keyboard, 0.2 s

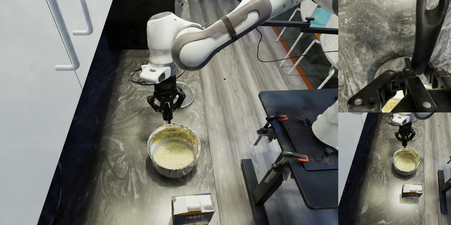R -6 638 525, 5 96 -26, 98 0 19, 23. Camera 739, 0 76 65, 100 0 0

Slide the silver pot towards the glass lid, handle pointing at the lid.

> x23
